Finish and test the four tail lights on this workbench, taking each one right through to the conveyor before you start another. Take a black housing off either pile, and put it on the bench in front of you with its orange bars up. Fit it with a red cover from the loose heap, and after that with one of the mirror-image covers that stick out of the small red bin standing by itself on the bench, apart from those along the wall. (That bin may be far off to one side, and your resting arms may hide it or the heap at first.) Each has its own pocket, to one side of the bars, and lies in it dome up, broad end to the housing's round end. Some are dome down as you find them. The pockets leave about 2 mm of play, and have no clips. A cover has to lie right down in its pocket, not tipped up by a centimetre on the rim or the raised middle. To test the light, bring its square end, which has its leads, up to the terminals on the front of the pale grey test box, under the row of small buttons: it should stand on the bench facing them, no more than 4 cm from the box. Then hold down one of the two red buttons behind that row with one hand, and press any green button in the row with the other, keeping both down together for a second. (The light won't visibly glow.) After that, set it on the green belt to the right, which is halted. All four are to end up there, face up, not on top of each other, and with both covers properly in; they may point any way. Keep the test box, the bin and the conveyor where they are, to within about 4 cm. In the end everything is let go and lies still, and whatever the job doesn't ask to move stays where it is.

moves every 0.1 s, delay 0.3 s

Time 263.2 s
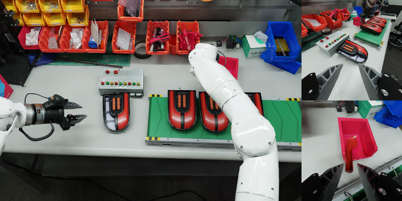C556 R561727422534586538590483460035e558657321 L426713380568562539549500413039e376659272

R500505502
R499503500
R498500500
hold
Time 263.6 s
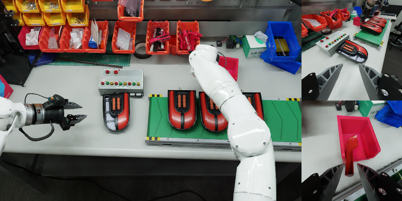C556 R562729423534586538590483460035e557659321 L426713380568562539549500413039e376659272

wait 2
R499500500500499500473
R499500500500499500473
R500499500500500500485
R500499500500500500490
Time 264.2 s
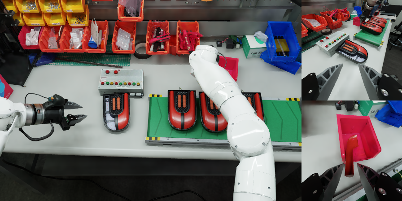C556 R562730423534586538590482460029e557659321 L426713380568562539549500413039e376659272

R500499500500500500490
R499500500500500501490
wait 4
R499492497 L500500500500500500511
R498484494 L500500500500500500511
R498473492 L500500500500500500506
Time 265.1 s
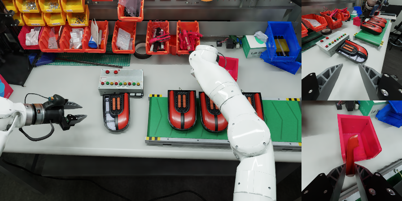C556 R561730423533586538590483460018e557659321 L426713380568562539549500413039e376659272

R497467490
R497463490501500498490
R498462491502500497490
R498465492502499498490
